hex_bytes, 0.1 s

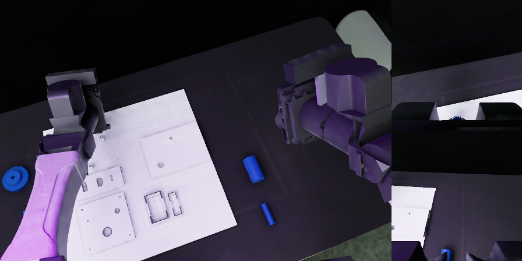R 165 531 270, -31 65 70, 92 0 40, 28. L -243 692 362, -11 62 77, 99 0 14, 12. Camera 761, -1 91 42, 100 1 0

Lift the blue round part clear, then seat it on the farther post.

8008008008008008009F57FA8007FE800800800FFF
